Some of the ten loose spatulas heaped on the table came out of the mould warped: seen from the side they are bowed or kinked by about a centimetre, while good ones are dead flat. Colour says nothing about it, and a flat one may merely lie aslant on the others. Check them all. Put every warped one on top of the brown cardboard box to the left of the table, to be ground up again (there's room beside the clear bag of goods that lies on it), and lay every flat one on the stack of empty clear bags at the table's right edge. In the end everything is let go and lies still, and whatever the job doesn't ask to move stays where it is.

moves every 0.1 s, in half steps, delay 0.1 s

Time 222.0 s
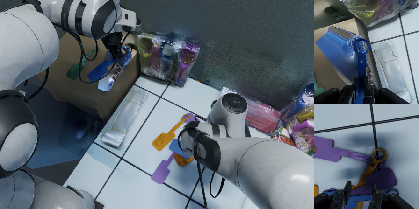C562 R547724325499600505579504439038e544580235 L455677395496600507574507433014e428576279

R440534548493506498500 L403504562509472508490
R440534548493506498500 L403504562509474508490
R439534550495506497500 L403504562509474508490
R439534550495506497500 L403504562507476508490
R440536548495506497500 L403502562507476508490
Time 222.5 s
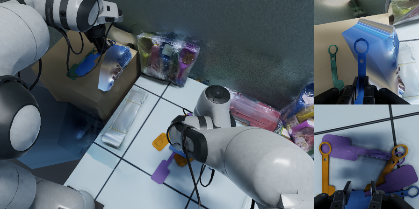C562 R537725332499600503576503435038e542582241 L439677404494600508582509444014e427578284

R440538548495506497500 L403508562507482508490
R438540548495508497500 L403514562504488507490
R440540548495506497500 L404520560504492507490
R443544544495506497500 L410534558504496505490
R447546543495506497500 L415546556504498505490
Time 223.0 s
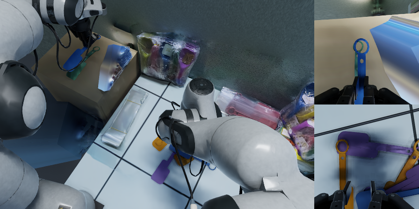C562 R526727338499600501573502432038e540586247 L421680414492599509586512450014e426581292

R452546539495506497500 L422554551
R461544534497502497500 L435562545
R468542530 L448560539
R474540523 L458554531
R479536520 L465544527
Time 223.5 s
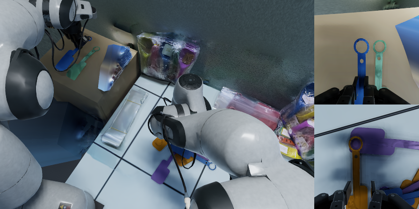C562 R521730342498600501572502430038e538589251 L412691419491599509586512450014e425584299

R483534518 L472532522
R486532515 L477526518
R488530515 L482520515
R489530512 L485518511
R491530510 L487516511
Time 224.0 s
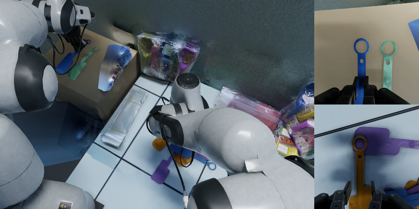C562 R520730343498600501572502430038e538590253 L409697421491599509586512450014e425587304

R491530510 L486516509
R491528510 L486518509
R492526509 L487514506
R496520508 L487510506
R503510508 L489506506
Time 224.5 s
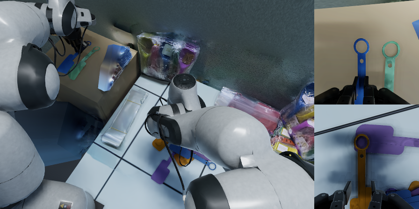C562 R518734344499600499572500431038e537591255 L409700421491599509586513450014e425588305

R506502504 L489502506
R505496503 L489502506
R502492499 L489502506
R499494498 L489502504
R499494496 L492504501
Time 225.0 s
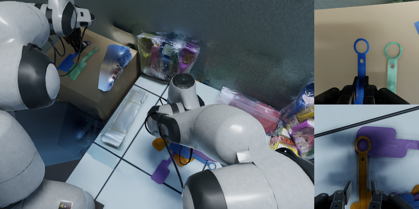C562 R519735345500600499572500430038e537592256 L408699422490599510586513451014e425588305

R501494496 L497504499
R501494496 L501504496
R501494496 L501504496
R501494496 L501504496
R501494496 L503502495
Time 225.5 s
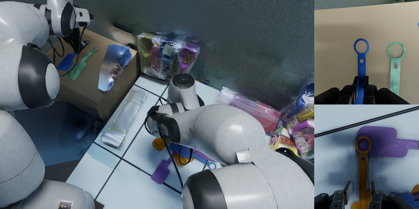C562 R519735345500600500572500431038e536592256 L408700423490599511586514451014e425588305

R501494496 L501502496
R501496496 L501502496
R500498494 L501500496
R501500491 L501500496
R501502491 L501500496
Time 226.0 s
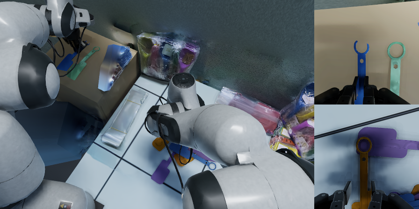C562 R519734345500600500572500431038e536592256 L408700422490599511586514451014e425588305

R500502494 L501500496
L501500496
L501500496
L501500496
L501500496
L501500496
L501500497
L501500497
R499506504 L501500497500500500518
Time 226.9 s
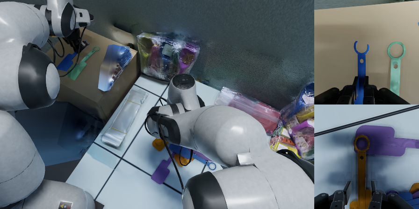C562 R519734344500600500572500431038e537592255 L407700422490599511586514451014e425588305

R499512504 L501500497500500500518
R500516506 L501500497500500500518
R500522506 L502496499500500500508
R500528506 L505494503
R500528506 L503494503
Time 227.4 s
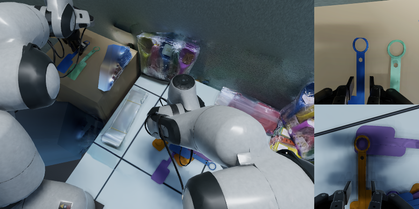C562 R519734344500600500572500431038e537592256 L407701422490599510586514451032e425588305

R501530508 L503494503
R501532508 L503494503
R501530510 L503494501
R501530510 L501494502
R501530510 L501494502
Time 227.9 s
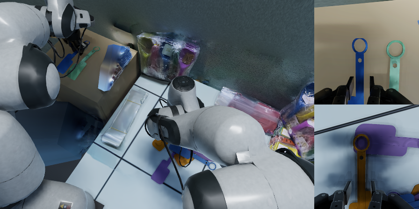C562 R519736344500600500572500431038e536592256 L408701422490599510586514451032e425588305

R501530510 L499494503
R501530510 L499494503
R501530510 L498494501
R502530512 L498496501
R502528512
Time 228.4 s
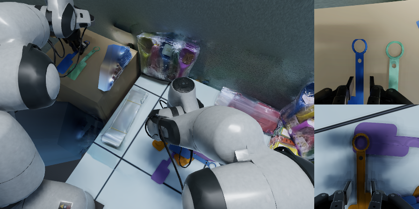C562 R519738343500600500572500431038e536593257 L408700422490599511586514451032e425588305

R502528512
R502528512
R500530513
R500530513
R500532513
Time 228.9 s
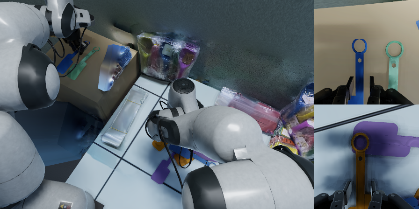C562 R519739343499600500572500431038e536594258 L408700422490599510586514451032e425587305

R502532512
R500500500 L500500500
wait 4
R502498499
R503498501500500500462
R503498501500500500462
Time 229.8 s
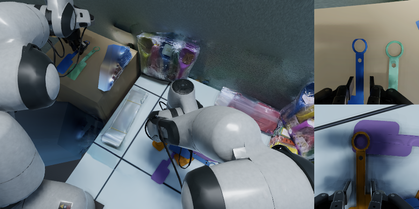C562 R518740343499600500572500431037e536594258 L408700422490599510586514451032e425587305

R502498499500500500464
R501500497500500500482
R501500497500500500486
R501500497500500500486
R499500498500500500486
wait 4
R500494500 L500492500
R500488500 L500484500
R500466500 L498458501
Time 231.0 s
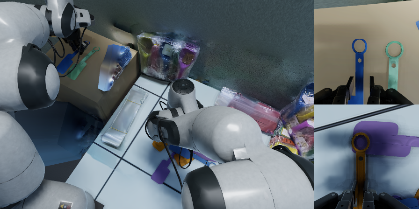C562 R518739343500600500572501431015e536593257 L408700422490599510586513451032e425587304

R500448500 L498432501
R499430498 L498412501
R501420496 L497400499
R498424494 L497406499
R496432493 L497418499
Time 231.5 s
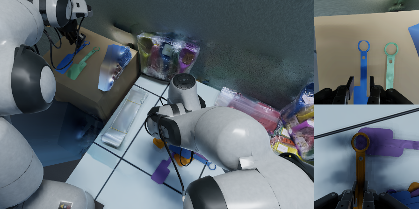C562 R519729344501600502572501431015e537590253 L408686422491599510587513451032e424585301

R493456492 L496450499
R491478492 L496476501
R489494493495500504490 L496496501
R490500495495500504490 L496504501
R488500496496500506490 L497504503
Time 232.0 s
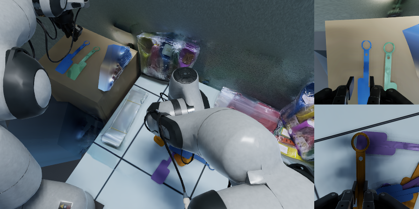C562 R520723344502600502572500431015e537587248 L408679422491599511587513452032e424583298

R489500498496500506490 L497504503
R489500499 L497504503
R492498503 L499504503
R497498505 L499504503
R501498508 L501504504
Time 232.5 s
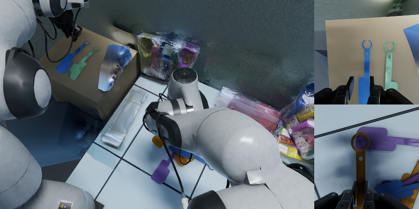C562 R518723342500600500572500430015e537587248 L408679422490599510586514451032e424584298

R503498509 L501504504
R503500508
R500502506
R499504503 L501498504
R496504501 L501496504
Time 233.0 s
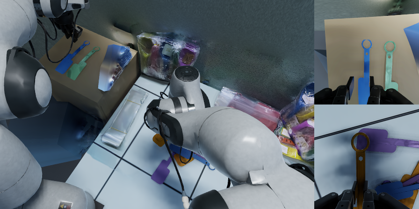C562 R519722343499600500572501431015e537587248 L408680422490599510586513451032e424584299

R498506501 L501496504
R499506503
R501506502
R501506502
R499504503
R499502503
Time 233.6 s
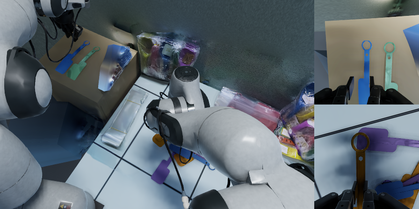C562 R519723343499600499572500431014e537587249 L408679422490599510586514451032e424584299

hold
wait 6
R524500483502498499490
R547500465502494499490
R571500447500490500490
R587498433503488501490
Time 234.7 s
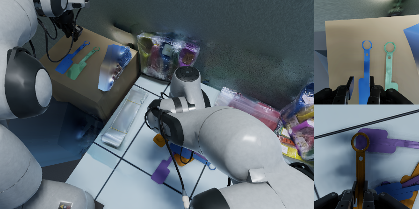C562 R522724342499600498574500432014e538586248 L408679422490599510586514451032e424584299

R590490428504490501490
R588484422504490501490
R584480417504488501490
R578480419506488500490
R580482418506488500490
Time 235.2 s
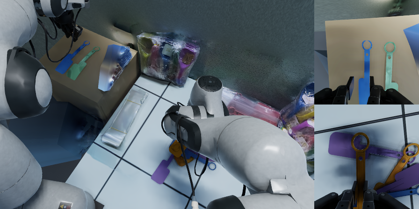C562 R537725332497600497578500437014e542584243 L408679422490599510586514451032e424584299

R582484418506488500490
R579484421506488500490
R581484420506488500490
R581484420506488498490
R577484421506490498490
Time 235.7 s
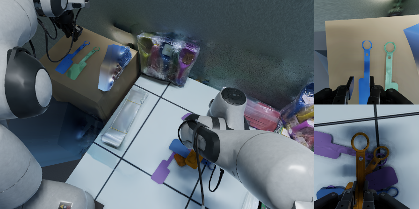C562 R551725322497600497582501443014e545580236 L408679422490599510586514451032e424584299

R577484421506490498490
R576484419506488500490
R573484423506488500490
R575486422506488500490
R574486420506488500490
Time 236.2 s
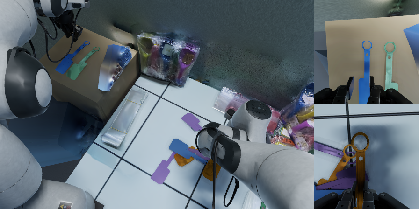C562 R567725310496600497586502450014e547578229 L408679422490599510586514451032e424584299

R571486423506490500490
R571486423506490500490
R571486423506488500490
R567486425506488500490
R569488424506488498490
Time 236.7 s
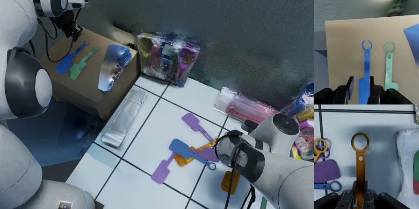C562 R580725300495600496589503455014e549577225 L408679422490599510586514451032e424584299

R569488422506490498490
R566488425506490498490
R567488425506492498490
R569488422505494496490
R567490425503496497490
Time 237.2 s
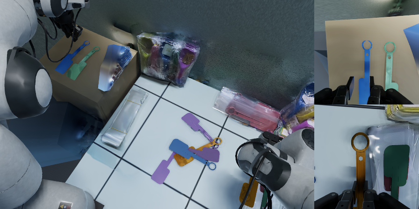C562 R594725290494600497591504459014e552577221 L408679422490599510586514451032e424584299

R557504430503496497490
R545514440503496495490
R533522449503496495490
R526526458503496495490
R521528463501496496490
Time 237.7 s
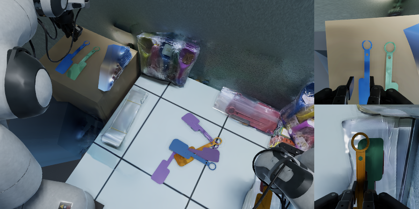C562 R604727281494600498591505459014e554577221 L408679422490599510586514451032e424584299

R514530472
R509530478
R505530484
R503528484
R502528487
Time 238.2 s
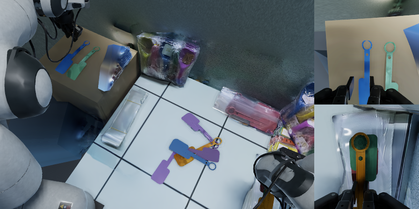C562 R606731280495600497591504459014e556578223 L408679422490599510586514451032e424584299

R502526487
R500520487
R501514489
R499510490
R499506492
